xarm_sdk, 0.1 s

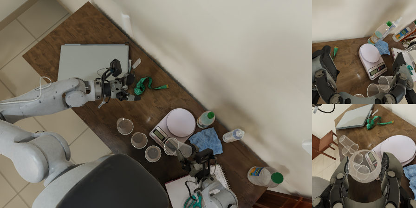R 337 -42 214, 22 93 -29, 83 -34 -44, 58. L 379 266 254, 78 -58 -25, -43 -78 46, 105. Camera 212 -5 1251, 17 17 -97, 70 -71 0
right.set_servo_cartesian([337.0, -41.8, 214.1, -123.5, -58.4, 15.9])
right.set_gripper_position(410)
left.set_servo_cartesian([378.7, 265.8, 254.3, 118.3, -58.4, 28.6])
left.set_gripper_position(742)

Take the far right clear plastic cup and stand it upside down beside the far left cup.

right.set_servo_cartesian([316.7, -49.7, 197.8, -142.9, -57.6, 33.4])
right.set_gripper_position(283)
left.set_servo_cartesian([378.3, 286.2, 248.0, 137.1, -60.9, 11.9])
left.set_gripper_position(748)
